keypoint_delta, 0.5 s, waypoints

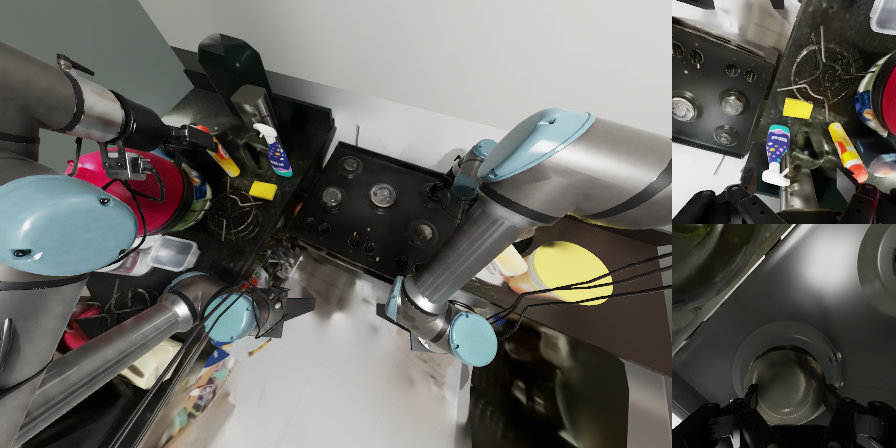R 469 817 489, -4 99 10, -93 0 -36, 73. L -336 330 327, 4 87 48, -100 1 7, 87. Camera 855, -4 93 37, 100 4 0

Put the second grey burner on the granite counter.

R503500502497499497505499501 L500500500496500500504500500
